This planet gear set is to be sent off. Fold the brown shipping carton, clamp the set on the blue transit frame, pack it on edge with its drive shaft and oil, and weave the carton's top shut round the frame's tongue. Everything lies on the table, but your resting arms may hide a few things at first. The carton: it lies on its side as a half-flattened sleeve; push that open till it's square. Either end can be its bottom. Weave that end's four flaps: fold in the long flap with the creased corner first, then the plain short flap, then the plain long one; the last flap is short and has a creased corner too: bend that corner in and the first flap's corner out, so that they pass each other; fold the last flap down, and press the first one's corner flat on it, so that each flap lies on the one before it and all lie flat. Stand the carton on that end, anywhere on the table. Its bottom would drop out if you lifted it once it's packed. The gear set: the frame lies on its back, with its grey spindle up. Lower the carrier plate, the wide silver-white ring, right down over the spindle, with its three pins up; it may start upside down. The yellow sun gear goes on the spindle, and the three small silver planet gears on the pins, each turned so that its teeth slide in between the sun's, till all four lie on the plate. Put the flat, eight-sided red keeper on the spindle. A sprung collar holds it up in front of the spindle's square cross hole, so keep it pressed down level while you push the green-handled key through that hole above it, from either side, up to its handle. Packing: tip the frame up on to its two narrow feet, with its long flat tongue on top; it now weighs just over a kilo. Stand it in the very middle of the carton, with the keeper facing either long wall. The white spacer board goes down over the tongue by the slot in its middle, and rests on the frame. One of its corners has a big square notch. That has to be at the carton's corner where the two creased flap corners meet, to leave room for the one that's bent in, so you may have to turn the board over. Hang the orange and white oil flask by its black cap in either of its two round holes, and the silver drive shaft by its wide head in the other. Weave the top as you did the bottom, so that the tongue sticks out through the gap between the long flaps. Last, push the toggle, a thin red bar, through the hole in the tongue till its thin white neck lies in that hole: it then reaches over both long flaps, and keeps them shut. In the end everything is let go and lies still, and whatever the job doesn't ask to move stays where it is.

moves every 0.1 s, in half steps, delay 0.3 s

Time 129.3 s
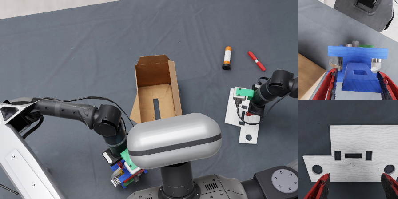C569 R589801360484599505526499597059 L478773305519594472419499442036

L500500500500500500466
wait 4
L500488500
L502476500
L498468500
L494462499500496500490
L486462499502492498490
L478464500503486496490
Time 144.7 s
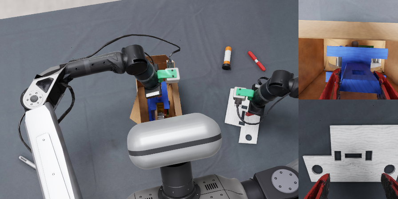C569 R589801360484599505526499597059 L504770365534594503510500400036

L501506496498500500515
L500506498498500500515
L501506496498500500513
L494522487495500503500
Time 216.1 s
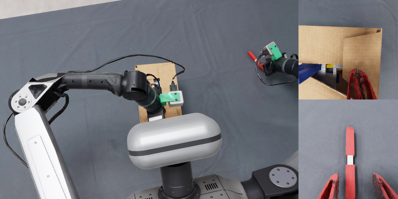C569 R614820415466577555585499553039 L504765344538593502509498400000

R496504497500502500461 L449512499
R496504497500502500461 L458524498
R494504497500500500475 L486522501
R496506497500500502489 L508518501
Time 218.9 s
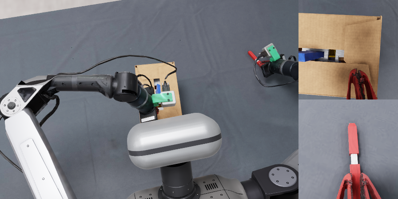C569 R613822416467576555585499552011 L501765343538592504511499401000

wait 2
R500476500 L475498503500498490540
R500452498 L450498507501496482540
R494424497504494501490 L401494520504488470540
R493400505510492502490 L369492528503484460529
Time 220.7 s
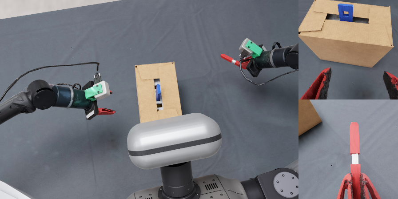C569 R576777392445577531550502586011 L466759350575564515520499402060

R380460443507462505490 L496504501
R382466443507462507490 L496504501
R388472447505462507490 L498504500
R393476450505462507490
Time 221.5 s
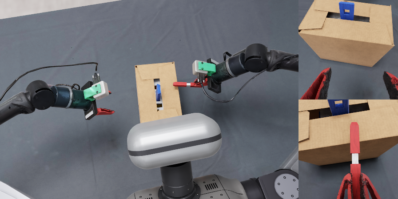C569 R534768368434575499502503600011 L465760350575564515521499402060

R490482508505500505490
R490482508505500505490
R492482509503500505490
R496482509503502505490
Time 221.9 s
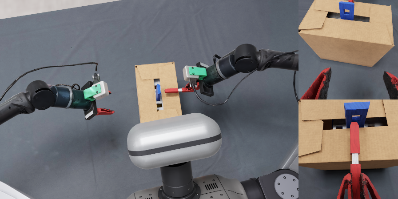C569 R529768365434575494493503600011 L465760350575564515521499402060

R498482512505502505490
R497482514505502505490
R498482512503502505490
R498488510
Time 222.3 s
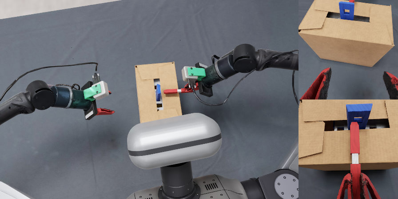C569 R528768364435575493492503600011 L465760350575564515521499402060

R499492506
R499496504
hold
hold
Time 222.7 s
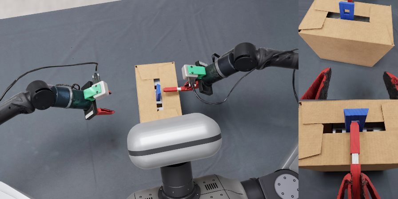C569 R528767365434575494492501600011 L465760350575564515521499402060

hold
R500508500501502494490
R498516502502502488490
R494518497502500488490
R489514494499498494490
R493510493
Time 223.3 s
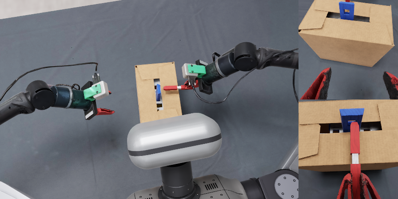C569 R528768367436577496495501600011 L465760350575564515521499402060

R497508495
R499506496
R499506496
R499506496
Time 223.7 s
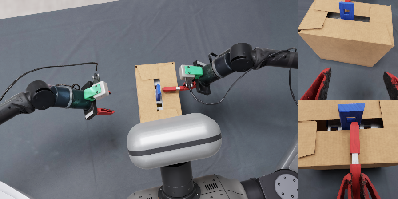C569 R527769366437578496494500600011 L465760350575564515521499402060

R499506496
R498504498
hold
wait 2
R496498497500498500490
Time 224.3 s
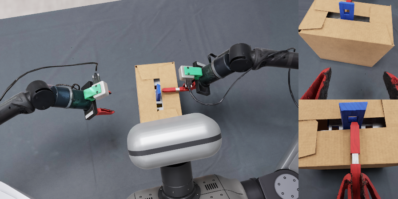C569 R527769366438578495494501600011 L465760350575564515521499402060

R491498496500496500490
R486498499
R486498501
R486496499
R486496499
R486498499
R484496501502500502490
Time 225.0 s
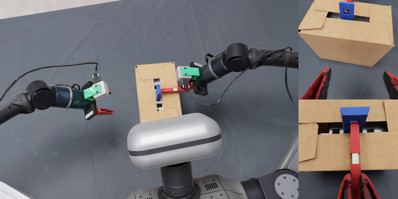C569 R524769365438578494492501600011 L465760350575564515521499402060

R490496500
R496498501
hold
R498496502
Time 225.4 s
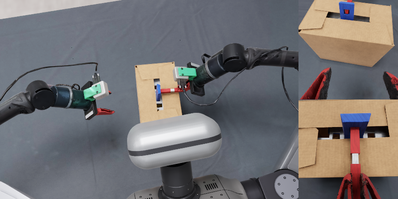C569 R522769365438578494492501600011 L465760350575564515521499402060

R498496502
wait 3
R486498499
R472498499
R464496497
R462496497
R466496498
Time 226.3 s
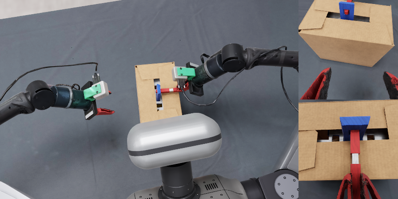C569 R520769365438578495493501600011 L465760350575564515521499402060

R466496498
R474496499
R480496500
R489496502
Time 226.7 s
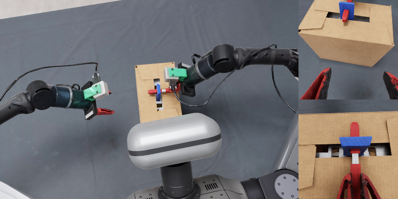C569 R514769365438578494493501600011 L465760350575564515521499402060

R496496501
hold
hold
hold
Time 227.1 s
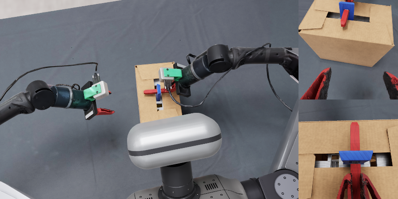C569 R511769365438578494492501600011 L465760350575564515521499402060

R500502498
R501506496
R499508496
R499510496
R499508496
R499504496
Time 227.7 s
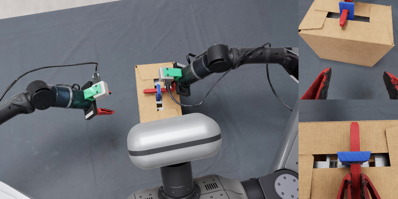C569 R511769365438578495493500600011 L465760350575564515521499402060

R501502496
R501502496
R501502496
hold
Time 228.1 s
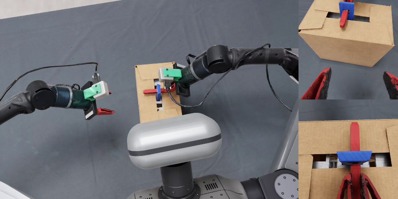C569 R511770365438578495493500600011 L465760350575564515521499402060

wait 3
R500500500500500500521
R500500500500500500521
R500500500500500500516
hold
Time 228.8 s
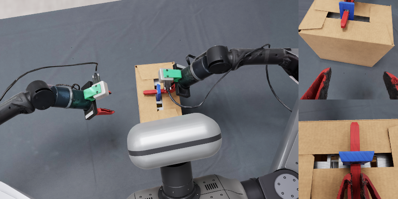C569 R511770364438578495493501600013 L465760350575564515521499402060

hold
hold
hold
R512478500
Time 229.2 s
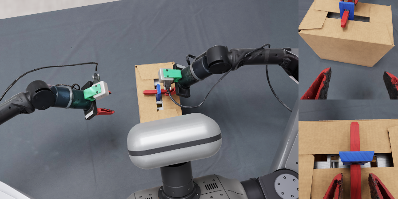C569 R511770364438578495493501600031 L465760350575564515521499402060

R524458502
R535450507502500498529
R545456510502500498529
R566464508502500498517
R587468512
R589474515
